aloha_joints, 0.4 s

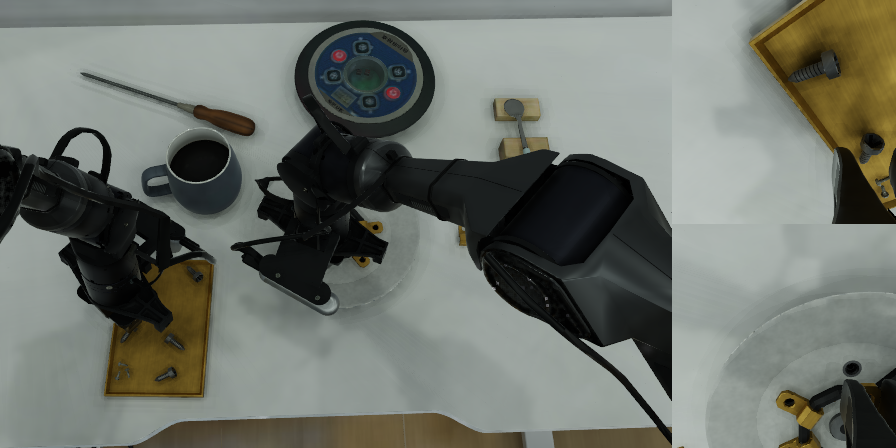R joints 44 144 -98 -2 48 -109, 321 20 70, 0 -1 -100, 43 90 -1, 14. L joints -12 129 -54 12 27 12, 271 254 37, -14 10 -98, -61 -79 1, 26. Camera 8 34 863, 41 -4 -91, -5 -100 2
[-0.216, 2.247, -0.935, 0.212, 0.472, 0.214, 0.26, 0.765, 2.519, -1.716, -0.030, 0.830, -1.897, 0.14]

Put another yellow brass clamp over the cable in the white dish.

[-0.216, 2.247, -0.935, 0.212, 0.472, 0.214, 0.26, 0.769, 2.554, -1.704, -0.034, 0.775, -1.884, 0.00]
